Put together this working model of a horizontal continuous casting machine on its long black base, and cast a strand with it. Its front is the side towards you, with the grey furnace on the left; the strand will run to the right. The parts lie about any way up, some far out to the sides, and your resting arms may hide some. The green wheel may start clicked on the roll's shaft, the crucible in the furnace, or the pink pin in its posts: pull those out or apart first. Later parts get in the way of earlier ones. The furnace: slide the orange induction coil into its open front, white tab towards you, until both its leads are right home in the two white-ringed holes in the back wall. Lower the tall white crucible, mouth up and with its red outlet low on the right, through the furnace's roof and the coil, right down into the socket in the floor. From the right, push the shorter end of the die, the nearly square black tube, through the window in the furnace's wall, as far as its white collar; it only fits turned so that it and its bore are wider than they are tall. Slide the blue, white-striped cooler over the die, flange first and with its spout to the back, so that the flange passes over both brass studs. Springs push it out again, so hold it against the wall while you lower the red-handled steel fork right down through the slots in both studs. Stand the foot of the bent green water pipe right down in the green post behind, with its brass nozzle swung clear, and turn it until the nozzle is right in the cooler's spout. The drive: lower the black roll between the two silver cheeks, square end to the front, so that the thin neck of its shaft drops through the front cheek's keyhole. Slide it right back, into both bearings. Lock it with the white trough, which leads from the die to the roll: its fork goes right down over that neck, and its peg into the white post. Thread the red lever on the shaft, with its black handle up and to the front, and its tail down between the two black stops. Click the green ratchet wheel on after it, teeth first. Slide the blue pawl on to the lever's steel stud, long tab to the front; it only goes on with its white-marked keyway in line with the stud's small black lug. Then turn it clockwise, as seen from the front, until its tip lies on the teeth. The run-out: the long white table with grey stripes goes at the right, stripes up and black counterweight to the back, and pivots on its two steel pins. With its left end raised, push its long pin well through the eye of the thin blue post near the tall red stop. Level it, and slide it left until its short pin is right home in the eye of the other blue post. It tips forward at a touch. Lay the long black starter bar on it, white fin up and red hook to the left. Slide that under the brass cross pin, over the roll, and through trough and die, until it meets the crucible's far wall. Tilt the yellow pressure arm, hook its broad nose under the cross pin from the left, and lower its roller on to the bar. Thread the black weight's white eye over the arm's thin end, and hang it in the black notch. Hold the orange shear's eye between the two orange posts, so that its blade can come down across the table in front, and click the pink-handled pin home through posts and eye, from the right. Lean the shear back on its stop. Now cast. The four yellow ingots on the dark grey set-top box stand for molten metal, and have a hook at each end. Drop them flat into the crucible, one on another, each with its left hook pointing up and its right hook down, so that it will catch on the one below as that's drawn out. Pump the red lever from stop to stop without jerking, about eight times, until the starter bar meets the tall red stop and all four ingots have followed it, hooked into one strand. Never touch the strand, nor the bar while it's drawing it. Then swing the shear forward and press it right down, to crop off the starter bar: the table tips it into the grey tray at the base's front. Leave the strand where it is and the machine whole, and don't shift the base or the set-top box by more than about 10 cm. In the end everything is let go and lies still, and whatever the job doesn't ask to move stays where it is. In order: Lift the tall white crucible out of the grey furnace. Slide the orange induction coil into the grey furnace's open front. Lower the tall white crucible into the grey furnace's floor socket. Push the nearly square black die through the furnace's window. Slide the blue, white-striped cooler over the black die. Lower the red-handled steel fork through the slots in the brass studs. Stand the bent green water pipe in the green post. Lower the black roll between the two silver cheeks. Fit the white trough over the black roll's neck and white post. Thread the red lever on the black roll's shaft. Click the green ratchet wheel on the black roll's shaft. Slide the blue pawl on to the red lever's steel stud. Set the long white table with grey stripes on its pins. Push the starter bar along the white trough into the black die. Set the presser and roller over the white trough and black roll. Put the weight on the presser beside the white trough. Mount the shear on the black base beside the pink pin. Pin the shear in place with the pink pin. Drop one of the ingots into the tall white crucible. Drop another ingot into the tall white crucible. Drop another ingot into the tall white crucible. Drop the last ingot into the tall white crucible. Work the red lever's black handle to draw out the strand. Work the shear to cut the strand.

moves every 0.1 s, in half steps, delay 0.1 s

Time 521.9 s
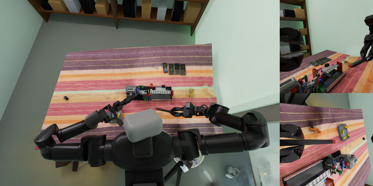C572 R554775296426566510522510597016e627660252 L485745322578525558477597489023e367698238

R475488517501502502490
R473486518
R473486518500504503490
R473486518
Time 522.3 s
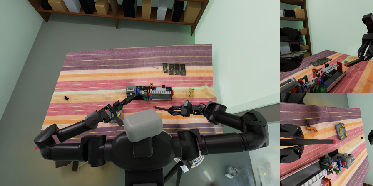C572 R550773299426566511523510597016e627661252 L485745322578525558477597489023e367698238

R472488516
R472488516501502502490
R478488514
R478488514501502502490
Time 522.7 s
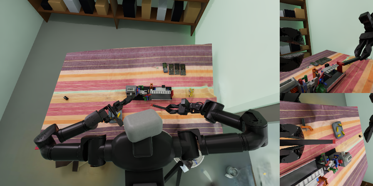C572 R545771302425565512525511596016e627662252 L485745322578525558477597489023e367698238

R477488515500502503490
R472486516
R474486515501502502490
R471486515502502503490
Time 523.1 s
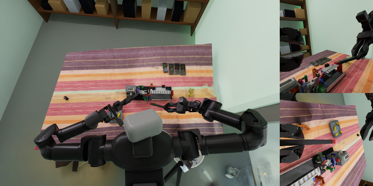C572 R541770305425564512526512596016e627664252 L485745322578525558477597489023e367698238

R474488515500502503490
R475488517
R477488513501502502490
R476488511
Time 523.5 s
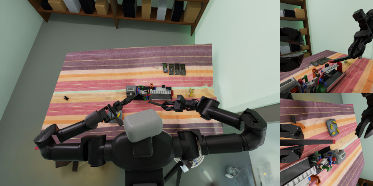C572 R536767308424564514527512595016e628666252 L485745322578525558477597489023e367698238

R476490511500502503490
R474486515
R474488515500502503490
R472488516
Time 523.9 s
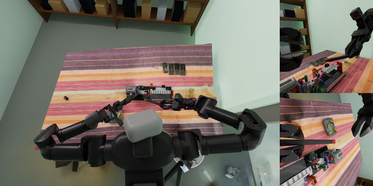C572 R532766310423563514529513595016e629670252 L485745322578525558477597489023e367698238

R472488513500502503490
R472486513
R478488511501502502490
R477488513
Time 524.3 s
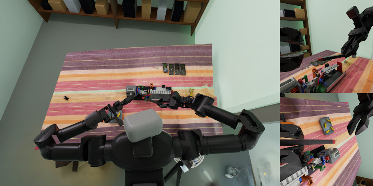C572 R527764313423562515530514594016e630677252 L485745322578525558477597489023e367698238

R477490513500502503490
R472484516
R472484516500502503490
R471480517
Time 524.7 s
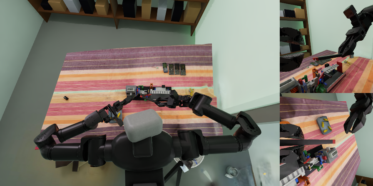C572 R523763315423561515531516594016e630686251 L485745322578525558477597489023e367698238

R471480517502502503490
R472480519502502503490
R478484517
R478486514502502503490
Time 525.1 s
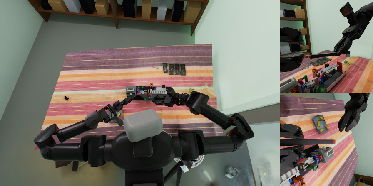C572 R518760318422560517532516593016e628699251 L485745322578525558477597489023e367698238

R475488514
R472488513500502503490
R472484516
R475486517501502502490
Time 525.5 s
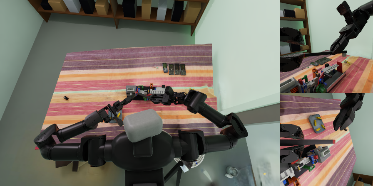C572 R513758321421559517533517593016e625706253 L485745322578525558477597489023e367698238

R475486519501504502490
R475488517
R480488513500502503490
R482490513
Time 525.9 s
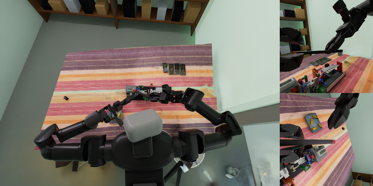C572 R509756324421558519535518592016e622712257 L485745322578525558477597489023e367698238

R484492512e481528515
R483492511e482526513
R484488512501502502490
R487492512
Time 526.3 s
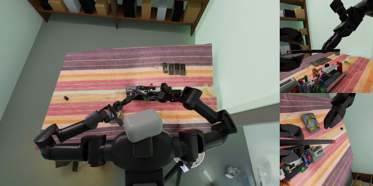C572 R505754325421558519535518592016e619717260 L485745322578525558477597489023e367698238

R487494510
R489494508501502502490
R490494507
R492496506
